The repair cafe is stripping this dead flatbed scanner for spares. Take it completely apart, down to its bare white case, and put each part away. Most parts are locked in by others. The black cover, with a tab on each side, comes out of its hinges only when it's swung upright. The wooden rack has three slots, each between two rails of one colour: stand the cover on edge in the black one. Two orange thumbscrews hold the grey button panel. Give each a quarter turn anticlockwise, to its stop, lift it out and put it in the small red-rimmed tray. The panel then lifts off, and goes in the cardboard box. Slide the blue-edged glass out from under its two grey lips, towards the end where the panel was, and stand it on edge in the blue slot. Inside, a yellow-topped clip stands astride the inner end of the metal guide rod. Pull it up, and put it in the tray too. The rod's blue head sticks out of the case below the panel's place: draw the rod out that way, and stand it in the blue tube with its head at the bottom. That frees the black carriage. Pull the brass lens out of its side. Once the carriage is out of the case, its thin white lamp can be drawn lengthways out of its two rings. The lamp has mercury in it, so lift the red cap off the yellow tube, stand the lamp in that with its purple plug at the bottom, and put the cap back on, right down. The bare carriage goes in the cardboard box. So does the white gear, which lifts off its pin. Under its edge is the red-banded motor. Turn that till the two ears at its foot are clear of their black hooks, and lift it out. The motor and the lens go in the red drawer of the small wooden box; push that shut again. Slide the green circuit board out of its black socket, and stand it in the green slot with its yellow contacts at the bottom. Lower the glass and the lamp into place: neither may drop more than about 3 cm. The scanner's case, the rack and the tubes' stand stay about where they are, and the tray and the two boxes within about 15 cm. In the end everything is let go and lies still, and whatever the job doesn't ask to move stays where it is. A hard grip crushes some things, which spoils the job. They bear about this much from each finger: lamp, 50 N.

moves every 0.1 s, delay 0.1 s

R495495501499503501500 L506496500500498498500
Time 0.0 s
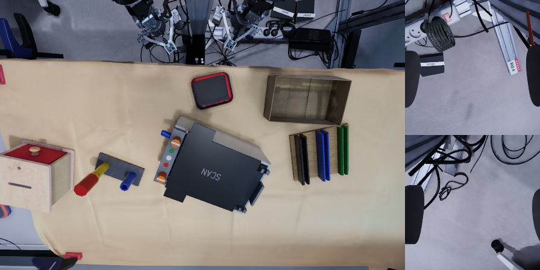C609 R466707276507599489414500448090e460602293 L525709283476596489408481535090e543605294

R490490503499507503500 L512492499499497496500
R481480507498514505500 L525485499498493493500
R470473513498519508500 L537480504499491490500
R461463515496523510500 L549471504499488486500
R457456516495526511500 L556466505499485484500
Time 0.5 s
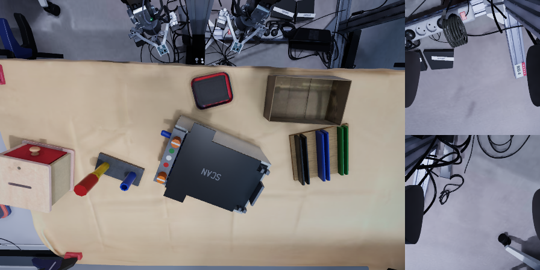C609 R460698274497598483406491467090e457599307 L533702280488598485404492525090e550602305

R457449513493523510495 L558460503497485484500
R459445511491519508495e483470545 L557458503496486484500
R463442508489514506490e478466542 L553453502494489486494
R464440507489508506493 L550450502493491488494
R468438505488504504488 L545445501491494491490
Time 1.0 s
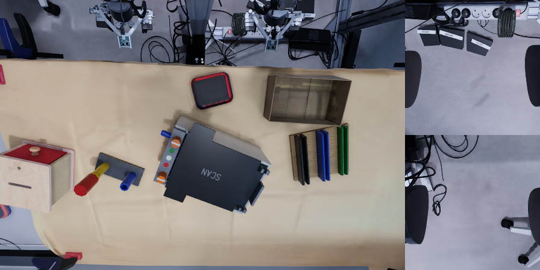C609 R441672275476593471403476503081e452587328 L557682279517596478401517500086e562592321

R469437504487502503491 L541443500490496492493
R470437503487500503487 L536440500488498494488
R471437501487499503491 L533439500487500495491e512456533
R472436500487499503487 L530438501487501496487e507453533
R473436500487499503491 L529437502487500497491
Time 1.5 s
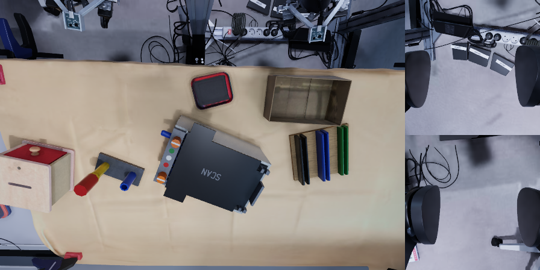C609 R427642274471582450404474514062e445568342 L575653275528587459404526488069e571574335

R478437493486498502486 L525438502488501498486
R482438487486496502490 L527437501488502497490
R498449469486493499489e500490504 L521437495486505496487e492451521
R513461456488490497494e499513495 L517438491484508494492e456473528
R526478444489490494500 L505442480481513491491
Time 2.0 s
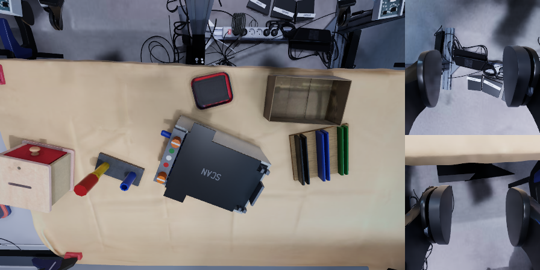C609 R420615265475568431403477513043e441555346 L586623271527571436404526488049e572553345

R534492442491489494500 L498445473479516487494
R540500440493487493500 L479458462480525487495e486511502
R542500439493487493500 L474466457480527485500
R541495439493488494500 L467475452480528485500
R542490439494488494500 L463478449481530485500e514541481
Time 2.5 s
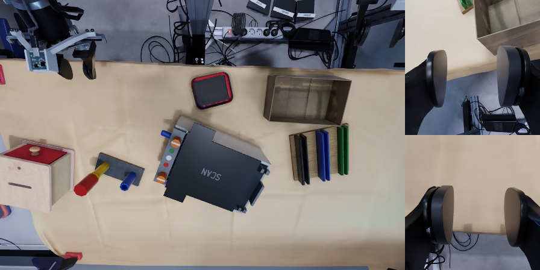C609 R438613239496562421401490497041e435575332 L579601255510541409412547511041e562555348

R541483441496488495504 L458481449481531485500e519545474
R540477442496488496500 L461480449480529484500
R540470444496488496508 L455484451480530482500
R540466446497488497506 L450486453479529481500
R537465449496489497507 L445490458478526480500
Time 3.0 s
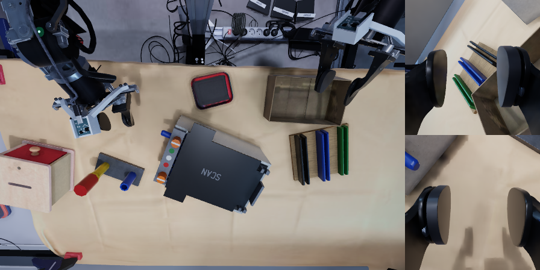C609 R458607214516560422402498478048e432592302 L558593233469516406442575532041e572573335

R535466452496490497500 L443492461477524480500
R526475466498493498500 L440497466478522481500
R519482477498495498500 L439500468478519480500
R509491489499497498500 L442500472479517482500
R505498497 L445499473480516485500
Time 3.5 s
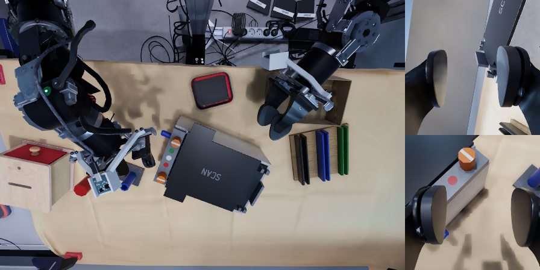C609 R469595197527556422406499467053e434595276 L529594218438504422485597517041e575590313

R502501501 L461498479485511489500
R501501502 L475496485490507493500
R501501502 L489496492495503497500
R502501502e496498500 L495498496
R501501501 L499500498
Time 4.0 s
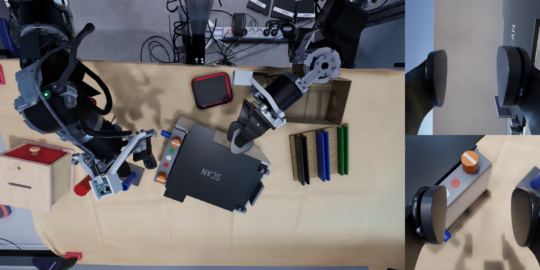C609 R470595196528557423406500466053e435595275 L515594211428501431500600501041e572597299

hold
hold
hold
hold
hold
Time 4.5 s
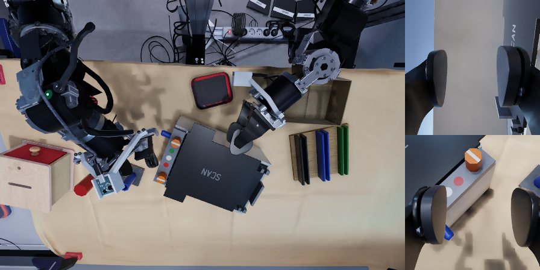C609 R471595197529557423406501465053e434595275 L515594211428501431500600501041e571597299

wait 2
L499506499
L499512498
L497529496
L496540494
L487535498501500500495
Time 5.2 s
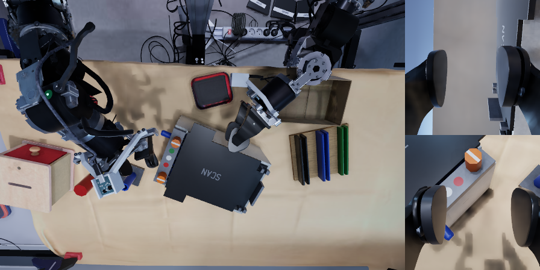C609 R471595197529557423406501465053e434595275 L515601210427500431500600499041e570598298

L479521502501500500495e490505495
L473506506e492504497
L473502508
L478499507
L481497506
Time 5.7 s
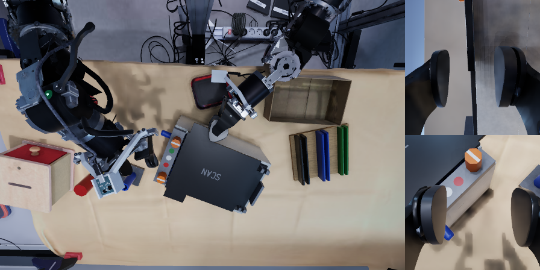C609 R471595197529557423406501465053e434595275 L504610212427501432502600500036e565601297

L490498503e501500497
L496499502e505499497
L500500502500500500464
L502498499499499500464
L502499499499499500478
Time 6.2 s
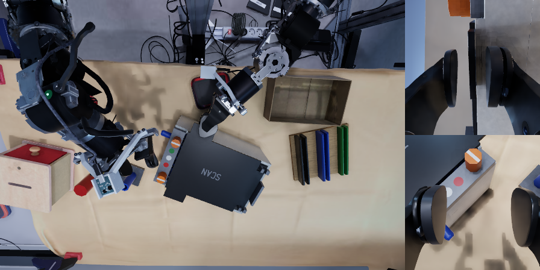C609 R471595197529557423406501465053e434595275 L500610213427501432501600501013e563601297

L502499499
L502499499
L501499499
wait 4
L501491500502500505496
L502483500504501510496
L505466499508501520496
L509455497511500527496
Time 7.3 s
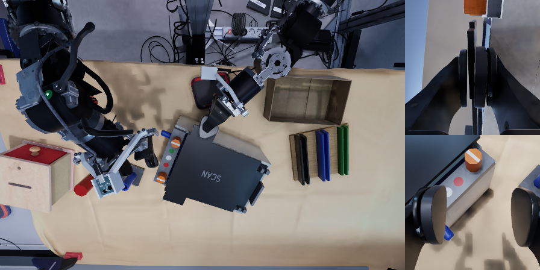C609 R471595197529557423406501465053e434595275 L500605213427496432490599505005e563601297

L515451494512500530496
L519453493512500530496e504499500
L525456490512500530496e505499498
L529460489513500529496
L533464487513500530496
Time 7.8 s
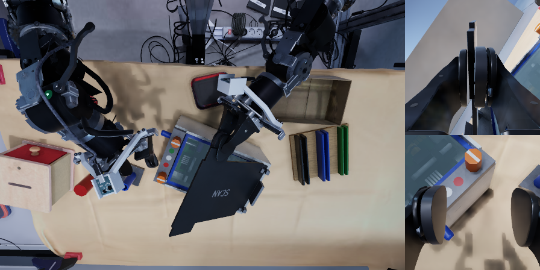C609 R471595197529557423406501465053e434595275 L509582210435473429442578524005e565601297

L536468485513500530496
L539474484512501529496
L541478484512501529496
L542485483512501529496
L542489482512501529496
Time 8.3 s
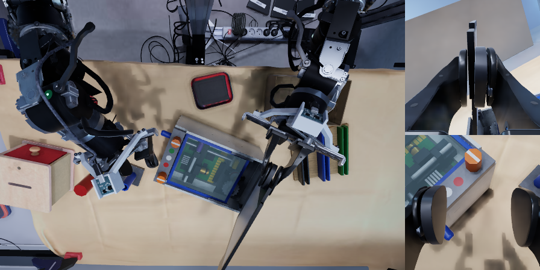C609 R471595197529557423406501465053e434595275 L529567202454459421412530535005e565601295

L533495486510501522496
L522499490506501514496
L510494496503501507496
L503489498501501503496
L499480500
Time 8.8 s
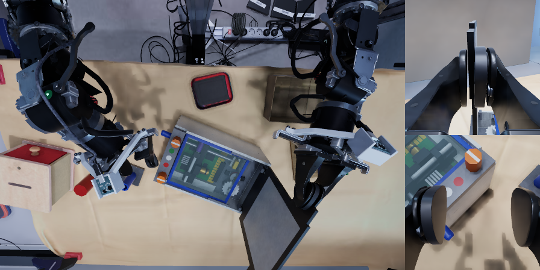C609 R471595197529557423406501465053e434595275 L542564196466459415407500537005e566601292

L499471502
L499469504496501501496
L499467505494501502496
L500470506492501502496
L500473507491502503496
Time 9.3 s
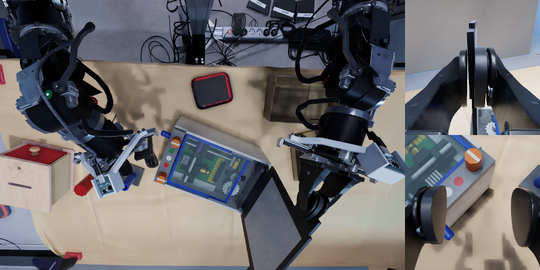C609 R471595197529557423406501465053e434595275 L541560195466465413407499537005e568600289

L500483505493501502496
L499493502497501501496
L499493502497501501496
L499493503497501500496
L499494502497501500496
L499496502
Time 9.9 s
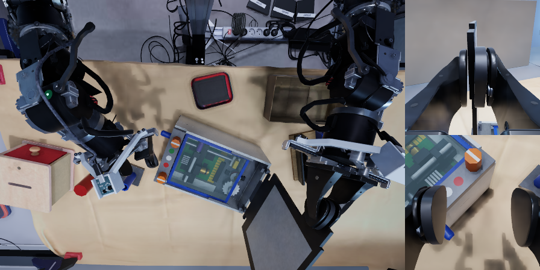C609 R471595197529557423406501465053e434595275 L542555196466460415407499537005e568600288

L500498501
hold
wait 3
R503501497500507500500 L507500497
R505503495500513500500 L514500494
R515504492501522499494 L532504494500492500496
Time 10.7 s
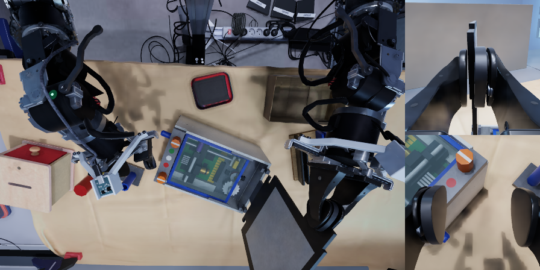C609 R469596196522557421404499473053e437596274 L543554196465458416408500539005e569600289

R520505489501529499494 L545507497500484500496
R528505487500531497491 L543514512501472500496
R529506487501531497494 L534522524503465500496
R526505490501524497494 L523529532502467502496
R522503492501516497500e555497495 L521535531502470503496
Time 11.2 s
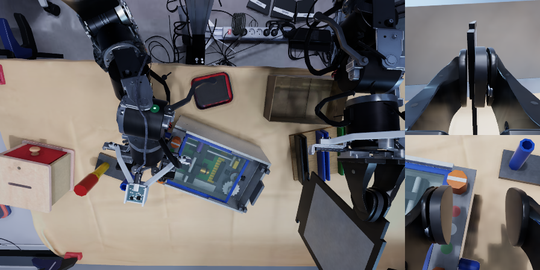C609 R474598190478557421403497526042e461601268 L562557200500456410400502499005e564601296

R512502496501508498500e533498500 L517541520503482503496
R508502499501503497500 L511543510503493503496
L507537503504498501496
L505528501503499500496
L501518501
